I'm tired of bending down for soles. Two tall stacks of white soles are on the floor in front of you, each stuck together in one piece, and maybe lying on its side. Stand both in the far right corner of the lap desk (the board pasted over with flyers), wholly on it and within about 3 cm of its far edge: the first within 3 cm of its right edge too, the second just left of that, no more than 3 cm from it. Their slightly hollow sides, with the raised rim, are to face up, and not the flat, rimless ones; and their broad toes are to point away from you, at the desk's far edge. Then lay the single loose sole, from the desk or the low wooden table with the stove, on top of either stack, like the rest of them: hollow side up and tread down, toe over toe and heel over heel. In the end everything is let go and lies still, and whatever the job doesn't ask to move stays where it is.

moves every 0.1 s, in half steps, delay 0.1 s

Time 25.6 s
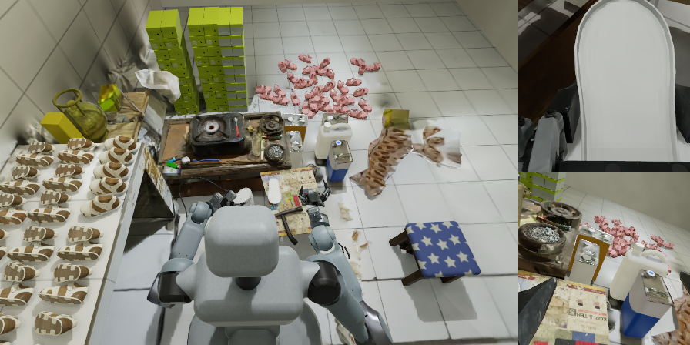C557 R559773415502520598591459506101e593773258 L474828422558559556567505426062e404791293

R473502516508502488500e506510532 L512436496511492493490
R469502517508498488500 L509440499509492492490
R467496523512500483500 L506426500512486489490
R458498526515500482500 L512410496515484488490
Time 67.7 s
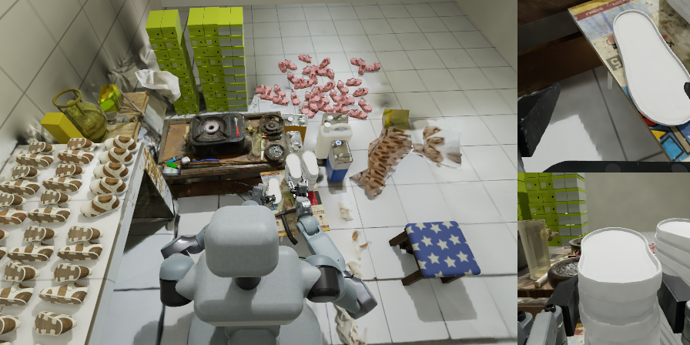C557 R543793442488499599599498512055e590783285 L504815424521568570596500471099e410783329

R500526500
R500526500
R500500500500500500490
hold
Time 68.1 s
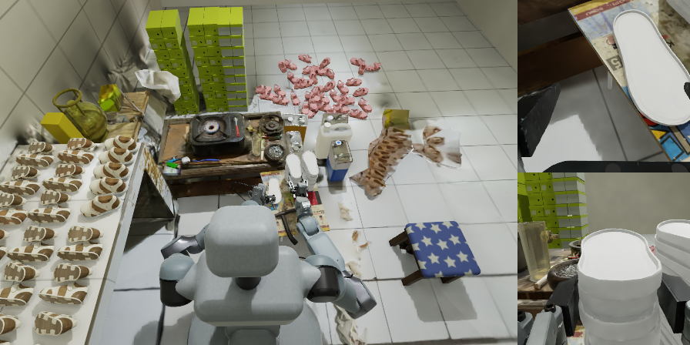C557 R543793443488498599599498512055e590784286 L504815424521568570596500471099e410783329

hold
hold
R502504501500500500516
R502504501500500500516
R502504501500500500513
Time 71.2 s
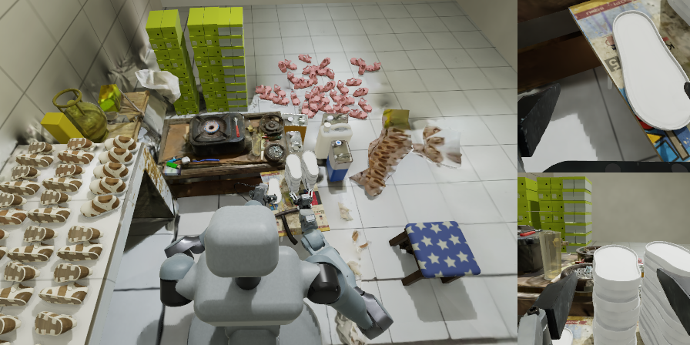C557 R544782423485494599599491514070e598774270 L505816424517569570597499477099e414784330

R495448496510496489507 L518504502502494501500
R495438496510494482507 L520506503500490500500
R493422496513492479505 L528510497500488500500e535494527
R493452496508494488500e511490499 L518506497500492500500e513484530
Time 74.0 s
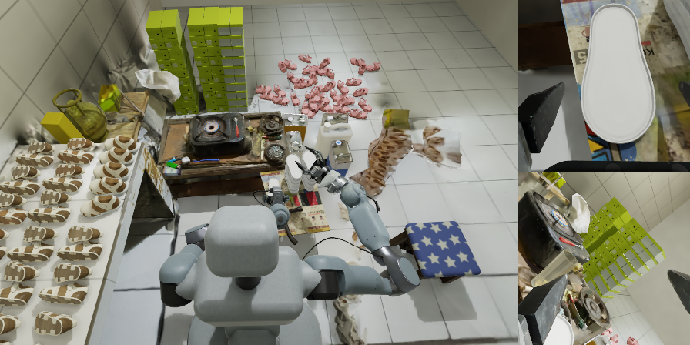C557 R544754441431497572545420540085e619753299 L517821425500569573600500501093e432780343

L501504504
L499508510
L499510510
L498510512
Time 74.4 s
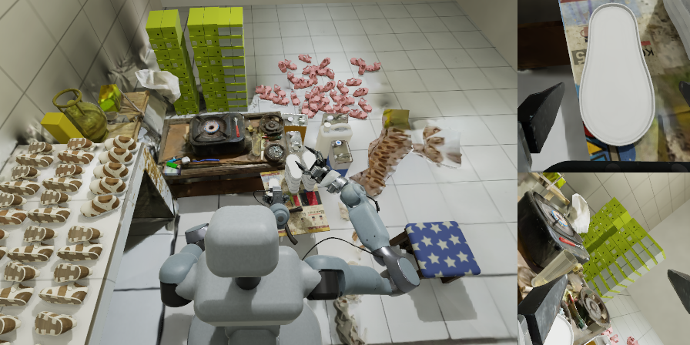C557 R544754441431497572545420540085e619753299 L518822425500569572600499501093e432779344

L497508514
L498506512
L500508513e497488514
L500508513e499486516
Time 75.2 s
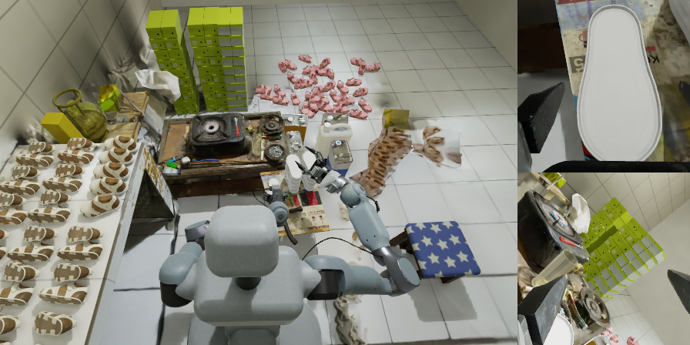C557 R544754441431497572545420540085e619753299 L517825430500569572600499501093e432777346

L498508512
L501508511
L501508511e501488515
L501508509e501486515
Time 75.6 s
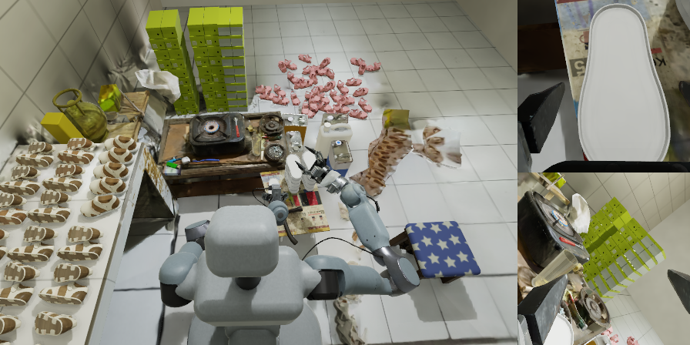C557 R544754441431497572545420540085e619753299 L517827431500569572600499501093e432777347

L499510510
L497512508
L496514505
L499514504
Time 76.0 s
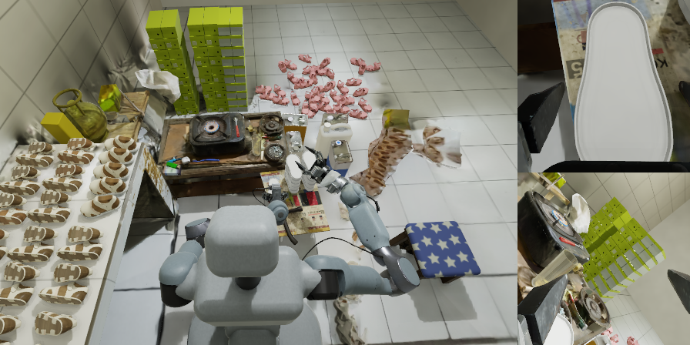C557 R544754441431497572545420540085e619753299 L517829433500569572600499501093e432776348

L499512502500498500500
L500514500e503492509
L502516501e501492509
L501510504
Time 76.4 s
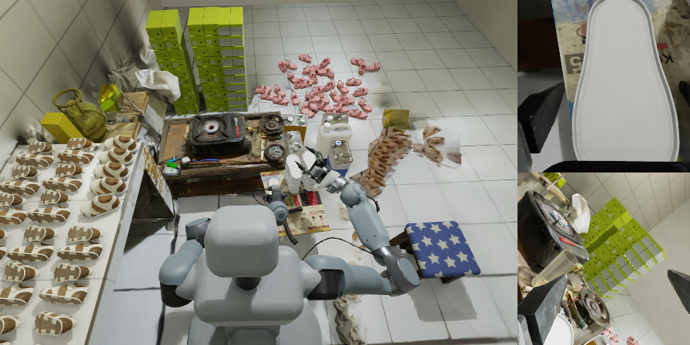C557 R544754441431497572545420540085e619753299 L517831433499569572600499502093e432775348

L500500500
L500500500
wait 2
L499496502
L500492500
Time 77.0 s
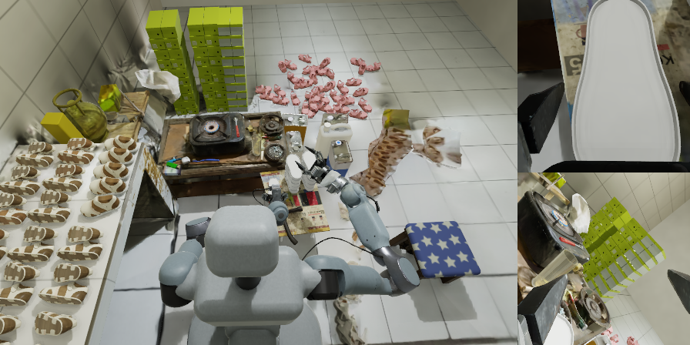C557 R544754441431497572545420540085e619753299 L517831433499569572600499502093e432775349

L499494502500500500494
L499496502501500498494
L499498502500500500489
L499500502500500500489
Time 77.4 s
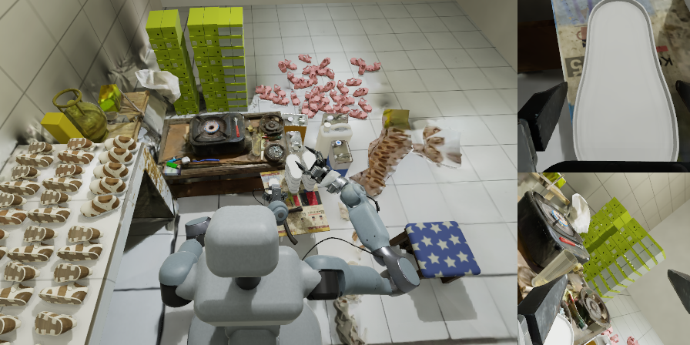C557 R544754441431497572545420540085e619753299 L517830433499569572600499501087e432775349

L502500501500500500489
L502498501500498500489
L502500501500498500489
L500500500500500500489
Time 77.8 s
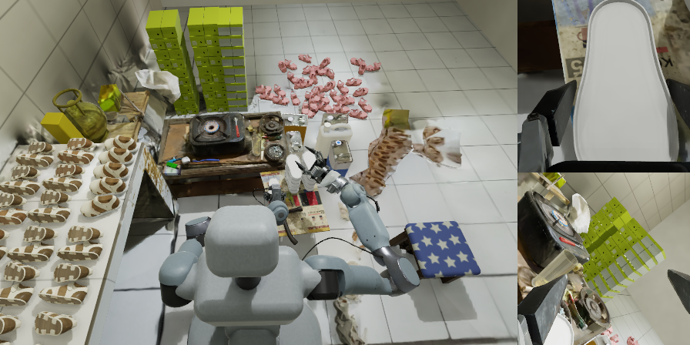C557 R544754441431497572545420540085e619753299 L517830433499569572600499502071e432775349

L498502499500500500489
L498502499500500500489
L500502500500500500489
L500502500500500500494
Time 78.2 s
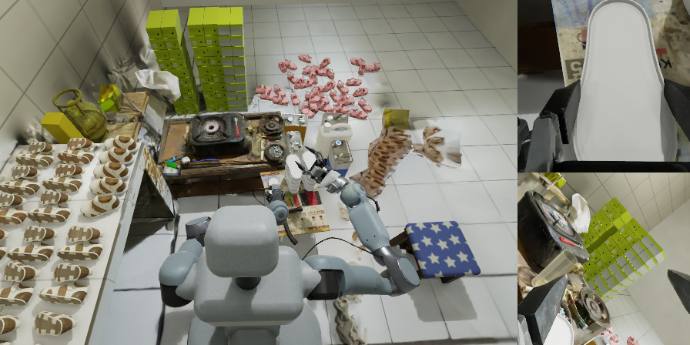C557 R544754441431497572545420540085e619753299 L517830433499569573600499502066e432775349

L500502500500500500494
L500502500500500500494
L500502500500500500504
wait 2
L498466499502502501500
L496432499501504503500
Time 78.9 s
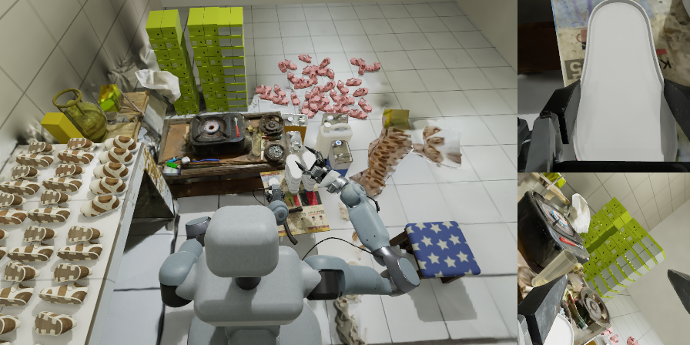C557 R544754441431497572545420540085e619753299 L517829433499569572600500502066e432774350

L492402506508516507500
L488394511513528511500
L480404508515532513500
L485406506516532514500
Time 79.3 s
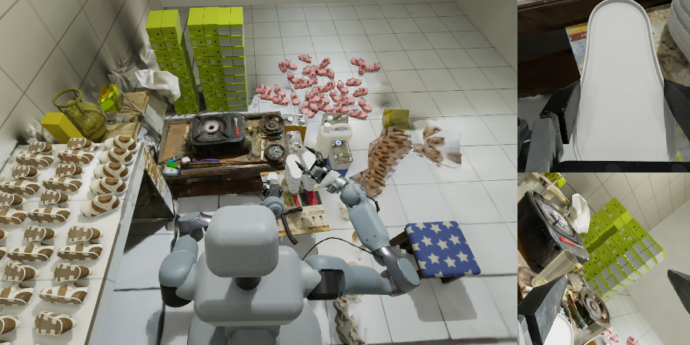C557 R544754441431497572545420540085e619753299 L513814434504566575599507488066e424769353

L486408504516532516500
L487410506514534515500
L487412506515534513500
L487414508516532514500
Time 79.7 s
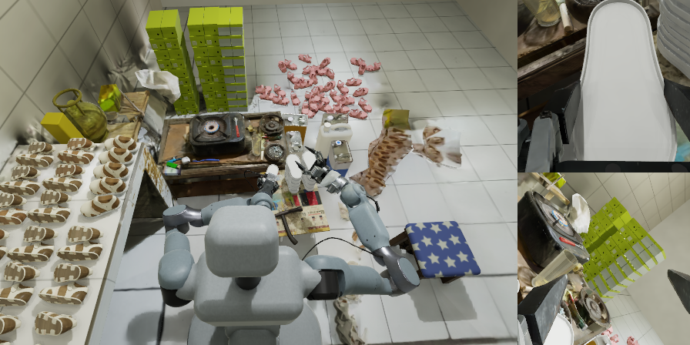C557 R544754441431497572545420540085e619753299 L510798435515560579592521467066e410758357

L491420508516532516500e438400528
L491422508516532516500e440388528
L490422511518532516500
L495428509515532518500
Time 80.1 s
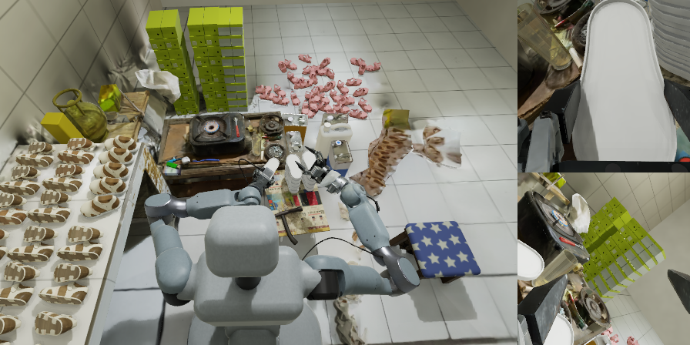C557 R544754441431497572545420540085e619753299 L507783437528554579579534449066e398740361

L497434508515532518500e458400505
L498434512516532516500e461390502
L497440514516532516500
L499442515516532516500
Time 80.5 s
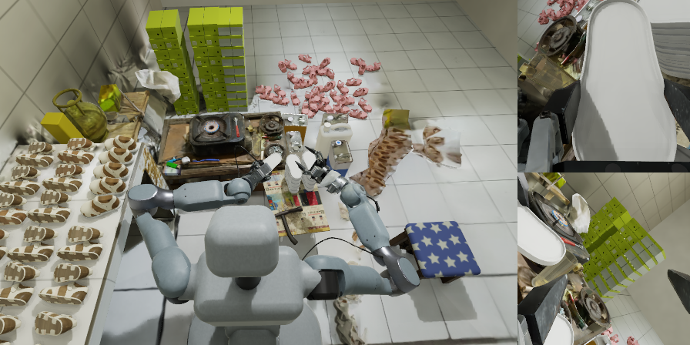C557 R544754441431497572545420540085e619753299 L507772438540551576560548436066e389722361

L502448513515532518500e484404492
L502450520515530518500e492400493
L503452522517530518500
L503458522516530516500
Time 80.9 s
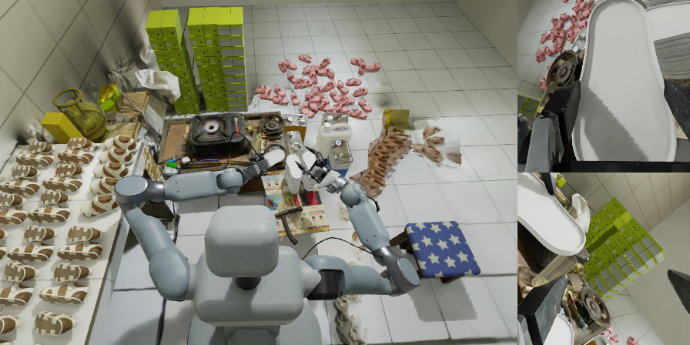C557 R544754441431497572545420540085e619753299 L509763440552550569536561429066e386705360

L508462522516530516500
L509464524516528516500
L515466524516530516500
L518470523515532518500
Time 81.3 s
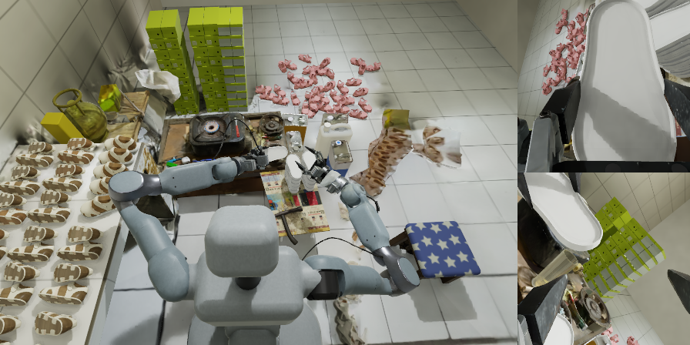C557 R544754441431497572545420540085e619753299 L511757443562550561512571430066e386695359

L519474525513530517500
L523474527514530515500
L525478527516530516500
L525482527516530516500
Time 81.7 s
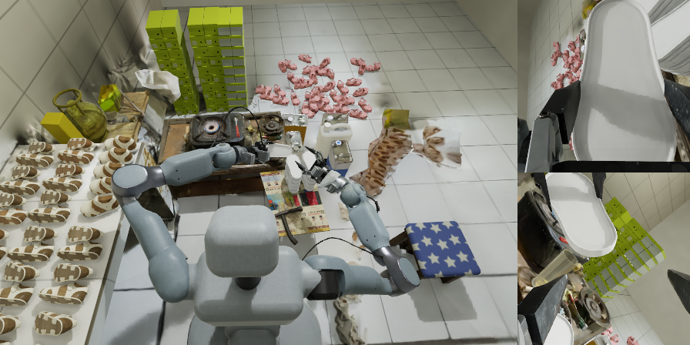C557 R544754441431497572545421540085e619753299 L516753447569553550487577437066e391688361

L527486526514528515500
L522486524513522513500
L518488521509516509500
L510490514505508504500e514504509
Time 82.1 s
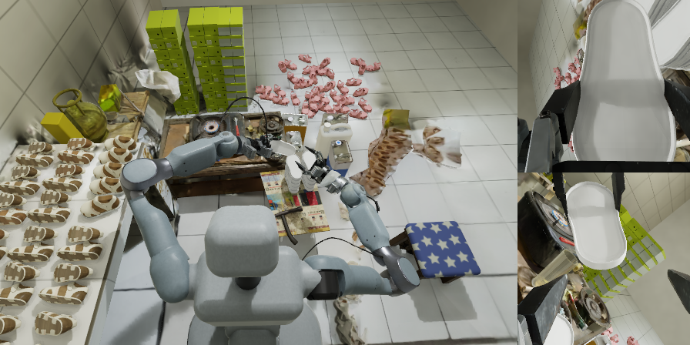C557 R544754441431497572545421540085e619753299 L520751450572556540468579448066e398686364

L511492510505508504500e510506508
L515494507506512506500
L516492508506514506500
L516490508507512504500
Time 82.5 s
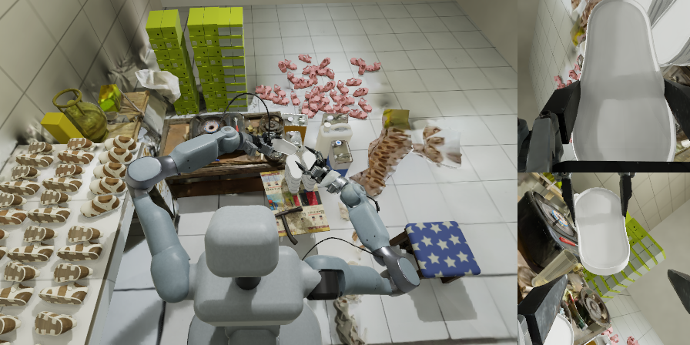C557 R544754441431497572545421540085e619753299 L523751452573558536459579454066e402686366

L515490511507512504500
L513494506503508503500
L504496506
L504498499
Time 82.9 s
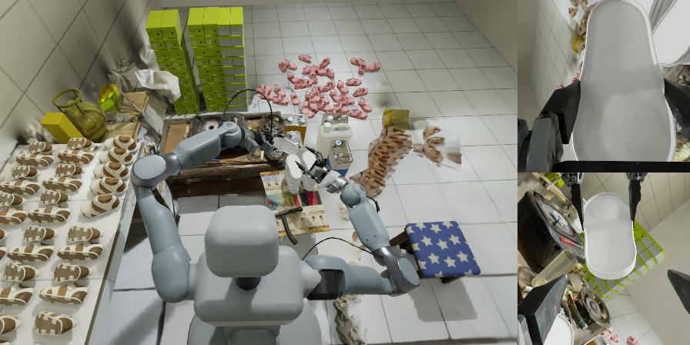C557 R544754441431497572545421540085e619753299 L524750454573559534455579459066e405685367

L505498497
L505498497
L505496497
L505498497
L503498499
L503498499
hold
R482502517
R468502532498498499500
R465500530
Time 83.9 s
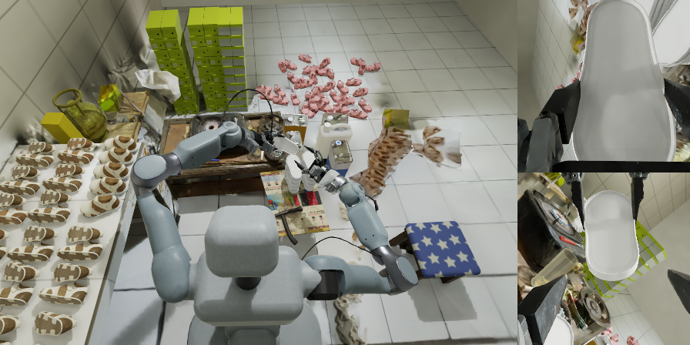C557 R542754443430497572545421541085e618755301 L524750454573559534455579459066e405686367

R474498527
R478500522
R482498517
R487498513
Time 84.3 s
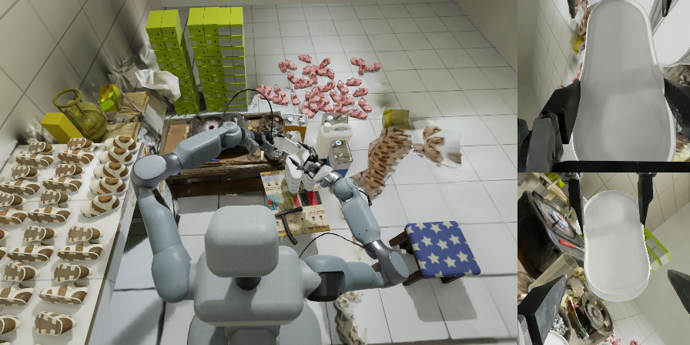C557 R536754448430498571545421541085e614759307 L525750454573559534455579459066e405685367

R488500511
R490500511
R490500511
R488500511
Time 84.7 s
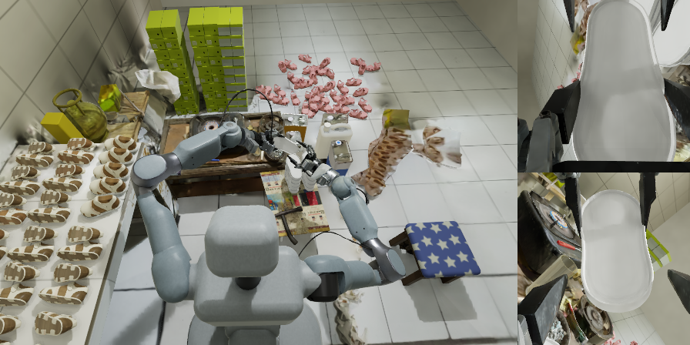C557 R534754450430497571545421541085e613760310 L525750454573559534455579459066e405685367

R489500509
R494498506500500500494
R497500503501500498494
R497500501500500500489
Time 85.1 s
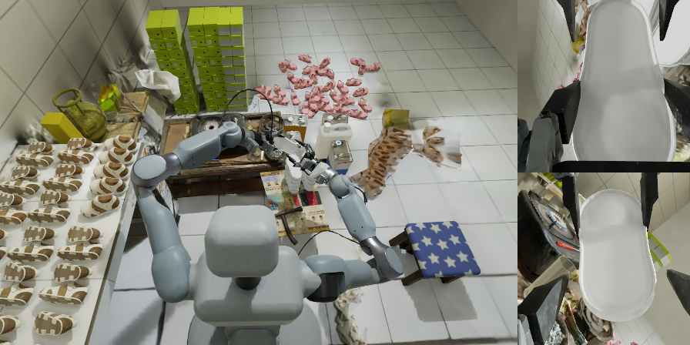C557 R533754452430498571545421541083e612761311 L525750454573559534455579459066e405685367

R498500499500500500489
R498500499500500500489
R497500501500500500489
R498500499500500500489
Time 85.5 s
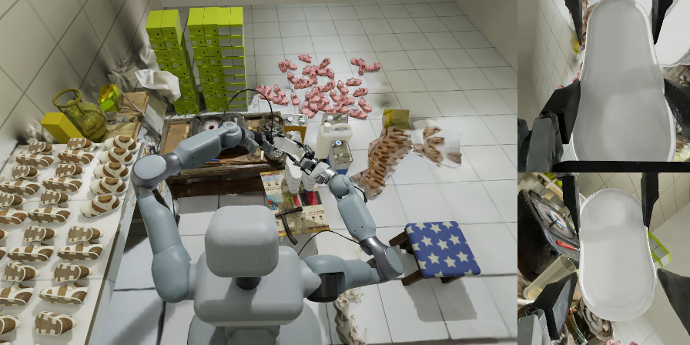C557 R533754452430498571544420541069e612761311 L525750454573559534455579459066e405685367

R498500499500500500489
R500500500500500500489
R500500500500500500489
R500500500500500500489
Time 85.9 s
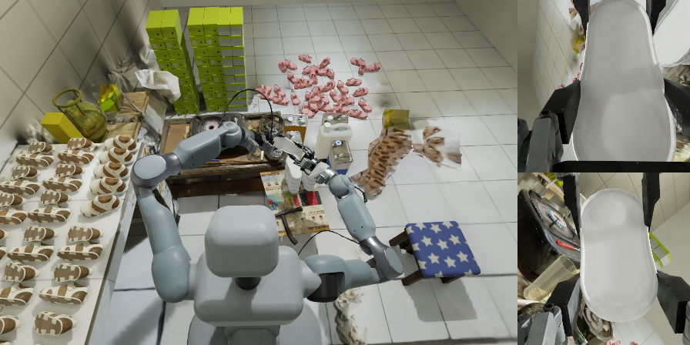C557 R533754452430498571544420541055e612761311 L525750454573559534455579459066e405685367

R500500500500500500489
R500498500500500500494
R500498500500500500494
R500500500500500500494
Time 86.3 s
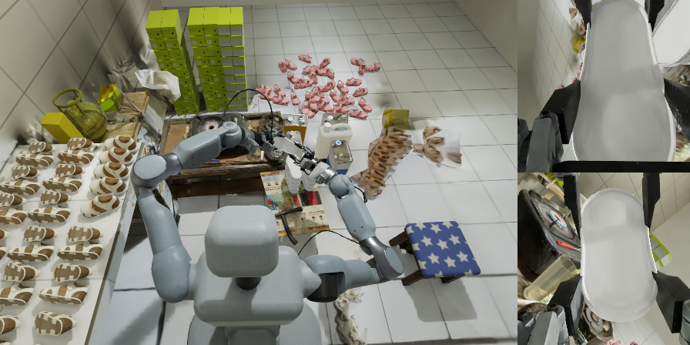C557 R533754452430498571544420541053e612761311 L525750454573559534455579459066e405685367

R500500500500500500504
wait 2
L500500500500500500530
L500500500500500500530
L500500500500500500522
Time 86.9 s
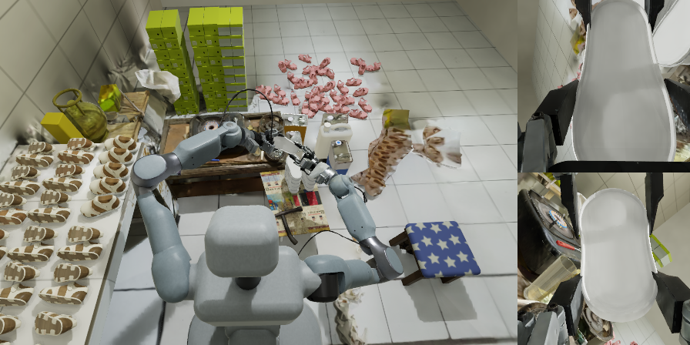C557 R533754452430498571544420541053e612761311 L525750454574559534455579459080e405685367

L500500500500500500507
hold
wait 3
L478482491
L456464479
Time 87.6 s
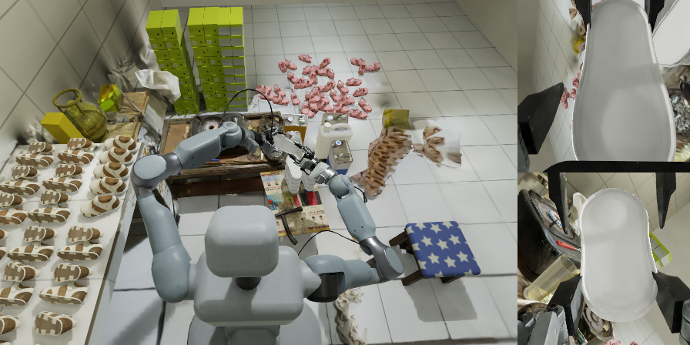C557 R533754452430498571544420541053e612761311 L524750453574559533455579459095e404685367

L463470490
R520498485488512498500 L467472485
R542498470478522497500 L458468475
R544490458478524497500 L466470489
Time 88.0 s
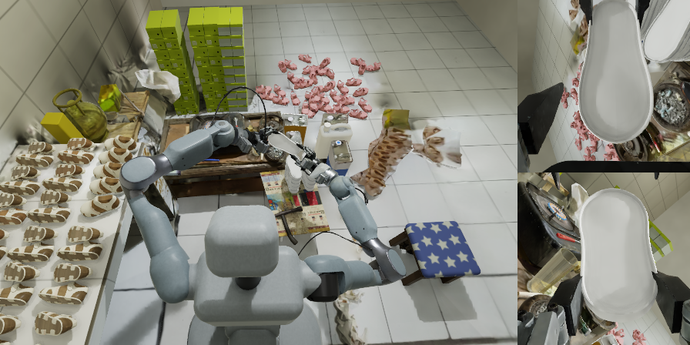C557 R537755451435503576547423544053e614758308 L517744450574559533455579459095e398682363

R538492456475524498500 L491490497
R534494456477524501500 L501502496e496510501
R532494460480524504500
R527502463480526508500
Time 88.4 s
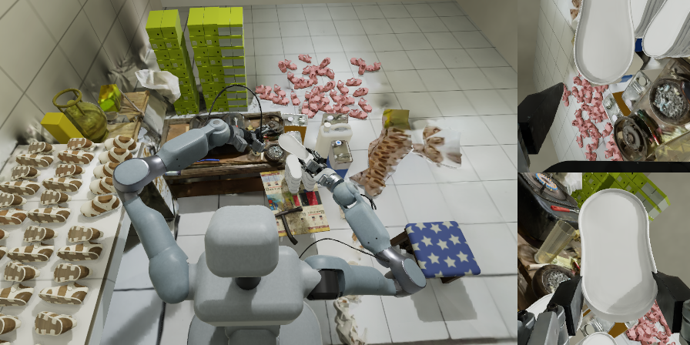C557 R547754443451518585556432547053e622748297 L514741448574559534455579459095e395682360

R524504466482528511500 L495502503
R514508471484526516500e490520473 L495502503
R510508476485524518500e484534480 L497500501
R504514480485524520500
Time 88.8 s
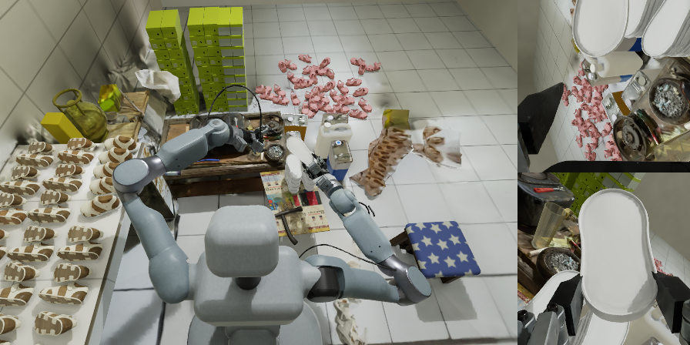C557 R552756437467526591572444542053e622748291 L514741449573559534455579459095e394682360

R501514484487524521500
R491518489485522525500
R490520492487522527500e478534514
R484524497487520527500e480528521
